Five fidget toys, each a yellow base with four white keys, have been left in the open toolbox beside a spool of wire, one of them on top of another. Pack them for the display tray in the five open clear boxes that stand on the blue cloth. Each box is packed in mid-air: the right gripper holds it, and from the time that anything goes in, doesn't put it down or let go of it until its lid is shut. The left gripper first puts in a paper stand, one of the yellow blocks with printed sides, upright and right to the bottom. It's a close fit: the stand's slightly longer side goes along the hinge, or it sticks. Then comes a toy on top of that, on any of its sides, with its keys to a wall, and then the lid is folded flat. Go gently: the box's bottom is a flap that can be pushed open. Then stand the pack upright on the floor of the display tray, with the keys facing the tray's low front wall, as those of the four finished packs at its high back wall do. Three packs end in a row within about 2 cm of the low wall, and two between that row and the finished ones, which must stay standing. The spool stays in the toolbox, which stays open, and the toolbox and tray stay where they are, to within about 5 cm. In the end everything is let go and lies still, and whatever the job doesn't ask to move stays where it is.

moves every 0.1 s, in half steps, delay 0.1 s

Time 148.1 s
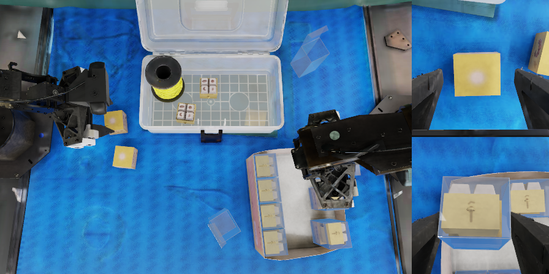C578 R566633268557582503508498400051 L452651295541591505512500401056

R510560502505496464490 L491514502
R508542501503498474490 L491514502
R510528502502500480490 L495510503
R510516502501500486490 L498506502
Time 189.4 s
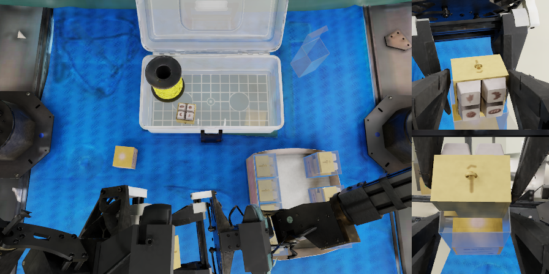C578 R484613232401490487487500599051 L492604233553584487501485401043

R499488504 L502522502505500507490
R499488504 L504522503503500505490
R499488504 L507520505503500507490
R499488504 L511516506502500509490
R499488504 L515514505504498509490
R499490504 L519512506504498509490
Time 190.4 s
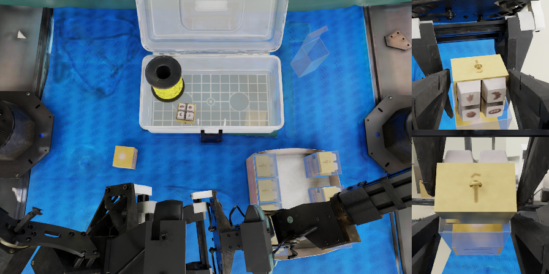C578 R484612233402488487487500599051 L493604234550586488503485401043

R497498504 L500522500502502498490
R497498504 L494528501505502497490
L490524500
L487516495
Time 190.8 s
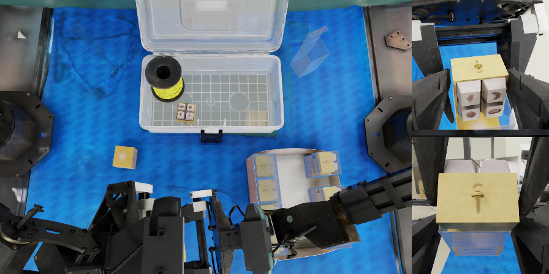C578 R484612233401488488488500599051 L493605235552584489503485401043

R501498496 L489516492
L489514492
R501496496 L492514490
R501496496 L493514493
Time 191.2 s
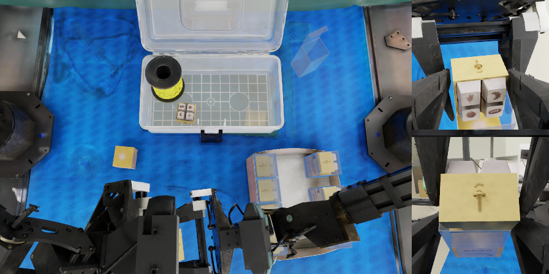C578 R484612233401489488488500599051 L492605235553584489503486401043

R501496496 L494512491
L494512491
L494512491
L495512493
L495512493
L495512493
L498512491500502510490
L500512492499502518490
L503510494498502520490
L506510499496500522490
R499500504 L508508501497500514490
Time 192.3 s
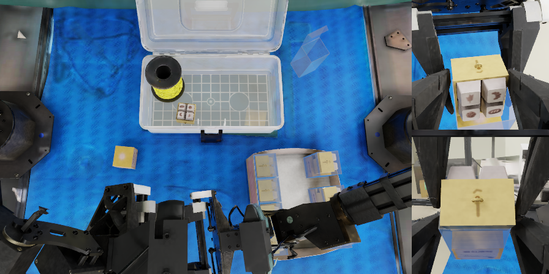C578 R484612233402488487487501599051 L491606234543589488503485401043

R499502504 L508504501499500508490
R499502504 L509504504
R499502504 L509504506
R499502504 L509504504
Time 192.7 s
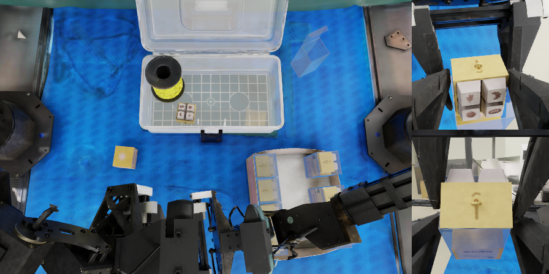C578 R484611232402488487487501599051 L491606233541590487504484401043

R499500504 L509504506
R499500504 L509504506
R499500504 L509504504
R499502504 L509504504
R499502504 L509504504
R499502504 L509504504
L509504504
L507504503
L507504503
R499502504 L507504505
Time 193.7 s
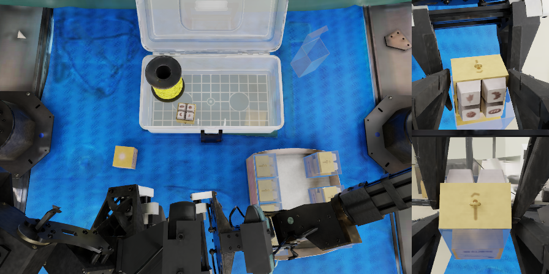C578 R484612232402488487487501599051 L491606233540591487503484401043

R499500504 L505502505
R497500504 L505500505
R497500504 L505502505
R497500504 L505500505500498498514
R497498504 L505502505500498498514
R497500504 L505500505500498498511
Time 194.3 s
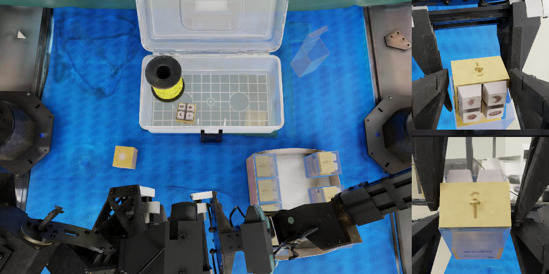C578 R484611232402488487487501599051 L491607233540591487503484401050

R498504502 L501498504
R500504498 L501500504
R500504498 L501500504
R500504498 L501500504
R500504498 L499498504502498498500
R500504498 L497496504503496494500
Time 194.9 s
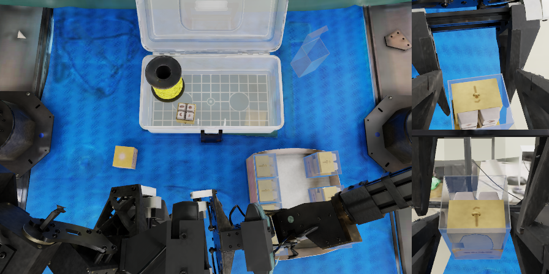C578 R484611233402488487487501599051 L492607233541591488503485401056

R500504498 L488488498514490482500
R500504498 L477480494524484472500
R500504498 L458466486524488468500
R500504498 L446456486522492470500
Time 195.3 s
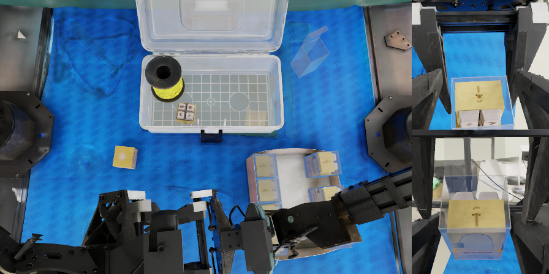C578 R484611233402488487487501599051 L490605233552585502511495401056

R500504498 L430452485514496482500
L426448492506498491500
R498504500 L427460498
R498504500 L432470495
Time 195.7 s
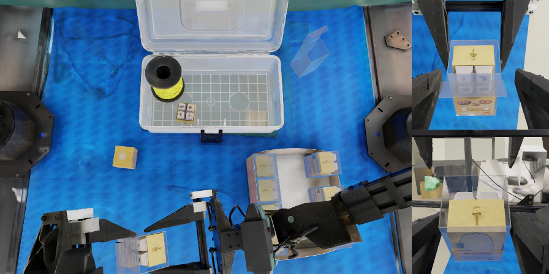C578 R484611233402488487487501599051 L478598231558581507513500401056

R498504500 L443486497500500498492
L453496499500500498492
R500506500 L479506504500500498484
L501510504500500498484
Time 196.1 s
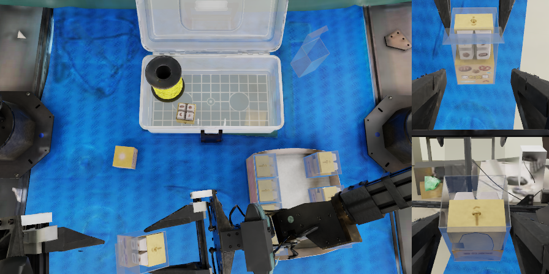C578 R484611233402488487487501599051 L470597230558581507512500401045

R500504498 L525514507500498500484
L541520512502498502490
L555512512500498510494
L563496510497498516500
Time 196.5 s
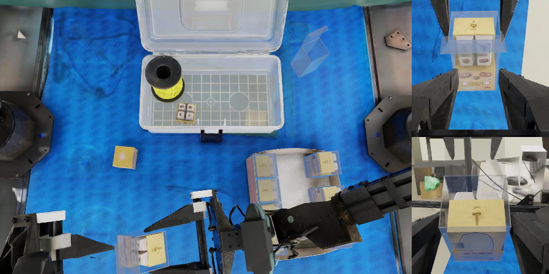C578 R484611233402488487487501599051 L476600231556582507512500401027

L565492510494498529500
L563494512495498540500
L553506512492496551500
L541516510491496559500
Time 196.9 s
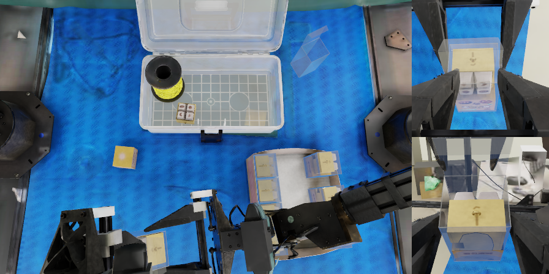C578 R484611233402488488487501599051 L485600232539592505511501401027

L523528506490496563500
L509530504490498563500
L496528501493498549500
L488524500493500537500
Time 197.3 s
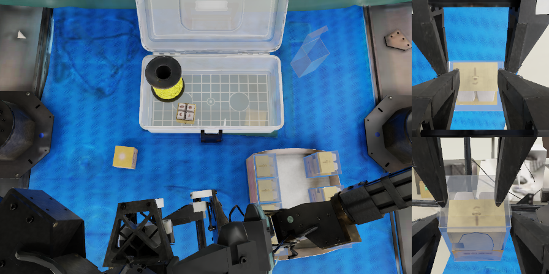C578 R484611233402488487487501599051 L489607233499600501513501401027

L485516495494500519500
L484514497498500512500
R500492500 L487504495499500508500
R500492500 L489496496499500506500
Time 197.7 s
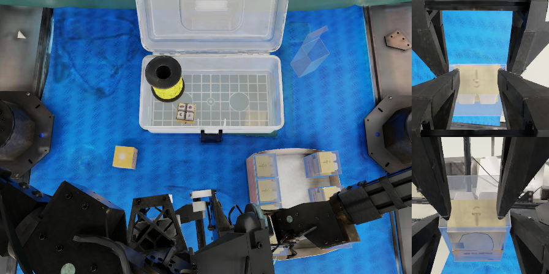C578 R484613233401489488487501599051 L489608233492600499514500401027

R502492498 L487482495501502506530
R503492496 L487468495501502504530
R503492496 L489468494500502502518
R503494496 L489474494
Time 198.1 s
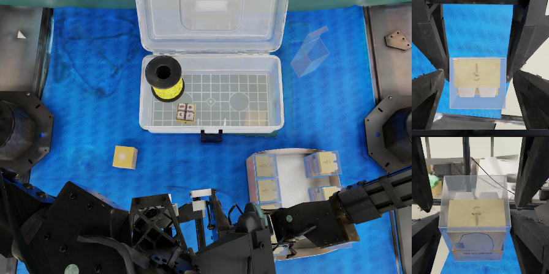C578 R484612233401489488488501599051 L488606233488599499513501401056

R503494496 L493484495
R503494496 L493490495
R503494496 L493490495
R500494498 L493490495
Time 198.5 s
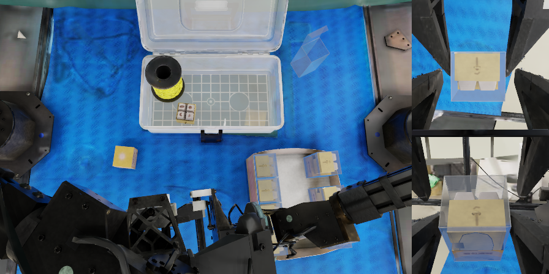C578 R484612233401489488487500599051 L488605233488599499513501401056

R500496498 L493490495
L493490495
L494490497
R500494500 L496490499
L498492500
L498492500
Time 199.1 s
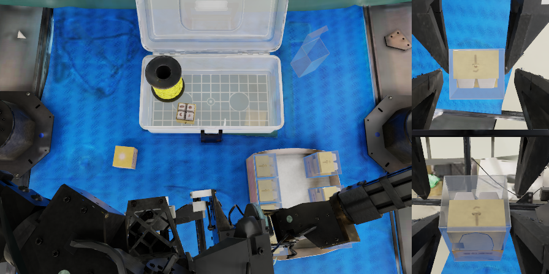C578 R484612233401488488487500599051 L487605233488599499512501401056

L498492500
L498492500
L498492500
L498492500
L498492500
L498492500
L498492500
L498492500
L498492500
L498492500
L498492500
L498492500
L498494500
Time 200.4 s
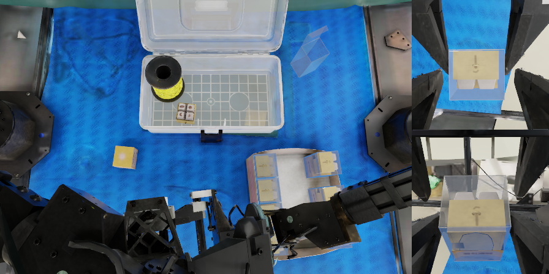C578 R484611233401488488487501599051 L487604233488599499512500401056

hold
hold
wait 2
R504500501 L489494502
R508502501 L479488504
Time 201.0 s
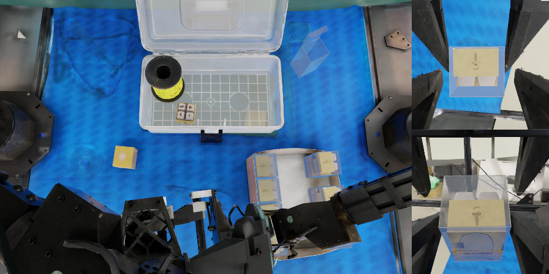C578 R484611233402488487487501599051 L487603233489599499513500401056

R531502506 L448480515
R554506506 L426480525500500500500
R566510506508502489490 L421498540498504489500
R570516507516502483490 L426520549495506481500
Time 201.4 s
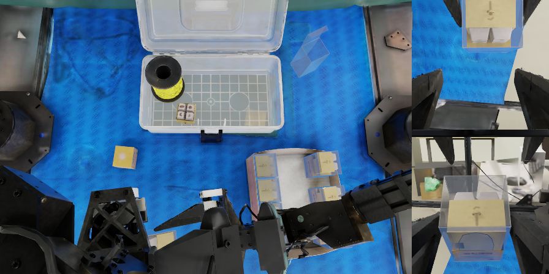C578 R491610233401489488488500599051 L476599236492600497513498401056

R550524505527500464490 L445558563495510473500
R530536502538496452490 L460586570496512467500
R514550501539486442490 L470612584501510472500
R507562497536476440490 L472626594504506476500
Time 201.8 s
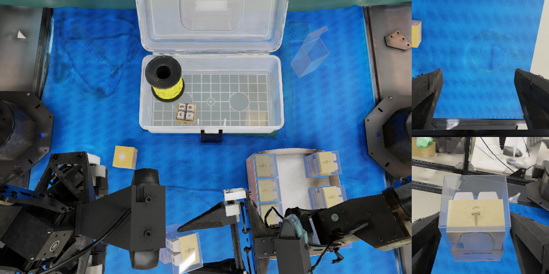C578 R498613232402515485482481597051 L467609247512599493504492400056

R498566498530464440490 L471634598508502481500
R495570503523456441490 L469636598509502485500
R498576502518446446490 L468638592511506484500
R498582498514442450490 L469640590512508482500
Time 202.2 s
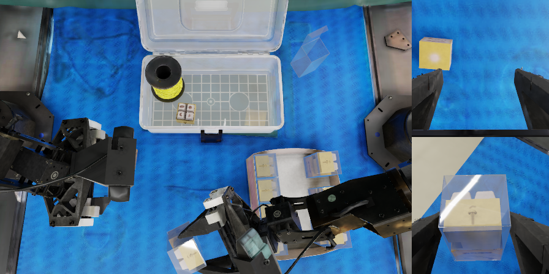C578 R498623231420550467449473582051 L462629263526596495501495400056

R500590492501438453490 L474630572510512481500
R501592492492434456490 L479620557508512481500
R501586496477430469490 L485594536506510489500
R502580498465430479490 L488574520505508495500
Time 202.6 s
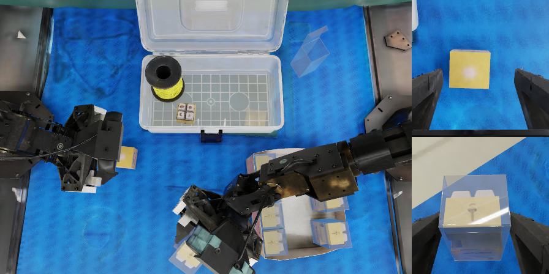C578 R498636228454565439415488552051 L459646273540592496494498400056

R500568502457442490490 L490554512504504503500
R502560500454452495490 L488544510505502507500
R502556498464472495490 L488534510504502509500
R502554502477486494490 L488528508504502509500
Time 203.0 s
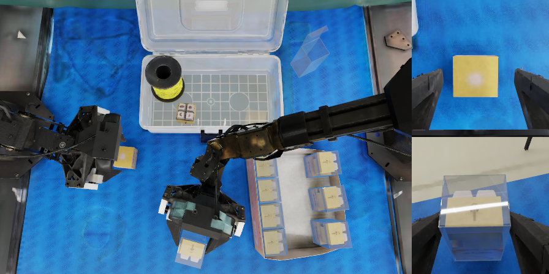C578 R498645228476551418403496525051 L460649273543590496492499400056

R502546502487496493490 L488528508502500509500
R501540504491500494490 L488528508502500509500
R501530506493502495490 L488528508502500509500
R501522506495502493490 L488526508504500509500
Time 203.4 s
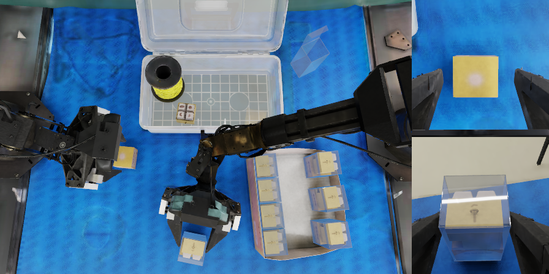C578 R499650227481546413402497520051 L460650273543590496492499400056

R500516508495502493514 L488528508504500511500
R500514508495502493513 L488528508504500511500
R500516508497502493510 L489526506502500511500
R500516508497502493500 L489526506502500509500
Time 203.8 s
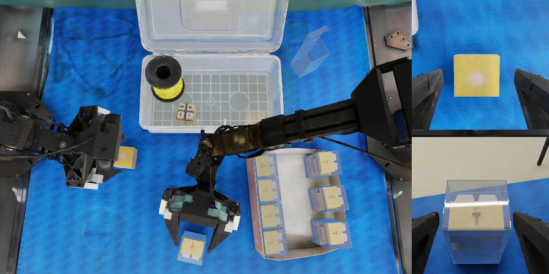C578 R499651227481546413402497520061 L459650273542591496492500400056

R502516509497502493500 L491524506502500509500
R502516509495504493500 L490524508502500509500
R502516509495504493500 L488526508502500509500
R502518509500504492500 L489524506502500509500
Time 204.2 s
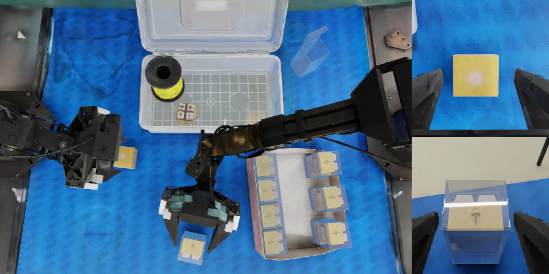C578 R498650227481546413402497520062 L459650273542591496492499400056

R502516509506502491500 L491524506502500509500
R503516505520502490500 L488526508504500509500
R502510502531502488500 L488526508504500509500
R503498494543500490500 L489526506502500509500
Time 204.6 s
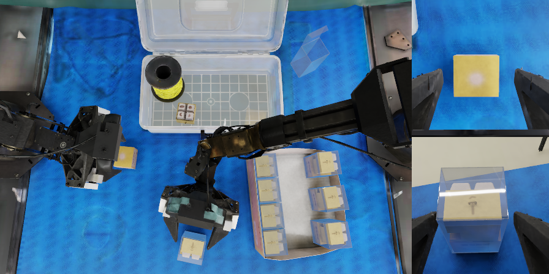C578 R498653229482554418402499522062 L459650273542590496492500400056

R503492493549498491500 L489526506502500509500
R502492490552496492500 L489526506502500509500
R501492494553496490500 L489524506502500509500
R500494498547496491500 L489524506502500509500
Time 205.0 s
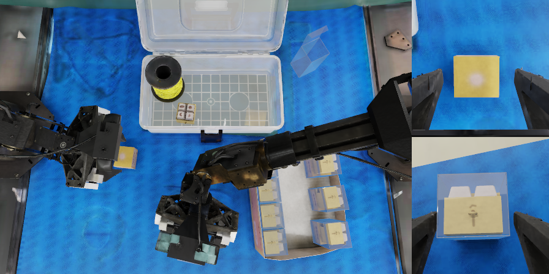C578 R498653227487580441402500521062 L460650273543590496492499400056

R502494498540496493500 L489524506502500509500
R502502500525498495492 L489526506502500509500
R504508503515500495492 L489524506502500509500
R503514505507502493484 L491520506502500509500
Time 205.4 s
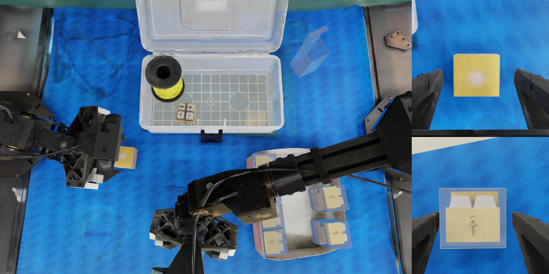C578 R498650227489590457402497519055 L459651273542591496492500400056

R503516505501502494484 L493518507503500507500
R504514501499502494484 L493518507503500507500
R504514501499502494492 L493518507503500507500
R502496500499502496492 L493518505503500507500
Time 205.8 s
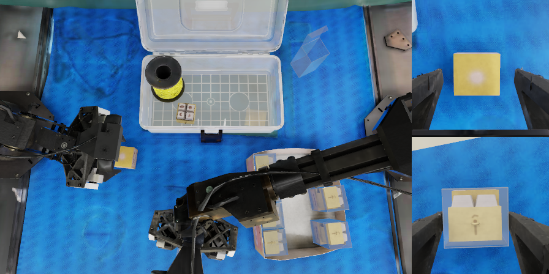C578 R498650227489590458402497519051 L459651273541591496492500400056

R500480500498502498492 L493518505501500506500
R500452498500494500490 L493518505503500507500
R504426499501488504490 L493516505501498506500
R522408502504464511490 L493516505503500507500
